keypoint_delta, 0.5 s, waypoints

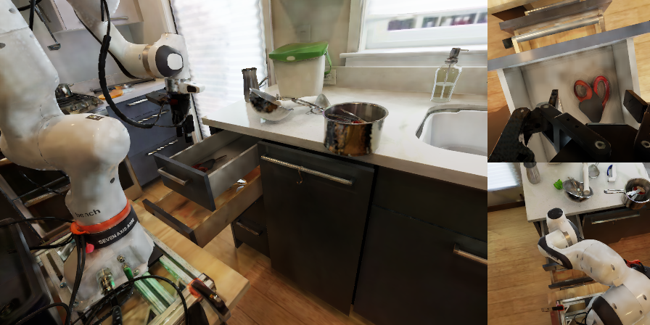R -270 347 817, -12 98 -13, -58 3 81, 81. Camera 366, -7 50 86, 99 13 0

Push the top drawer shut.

R417530392504499505475493467
